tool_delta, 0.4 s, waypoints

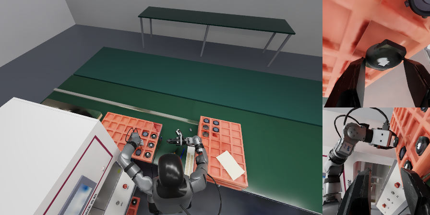R 51 946 439, -100 1 1, 1 98 20, 34. L -244 1015 411, -36 93 -11, 25 -1 -97, 44. Camera 1104, 0 78 63, 100 0 0

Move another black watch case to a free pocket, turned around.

R500500500499501499499 L505500512500500500489
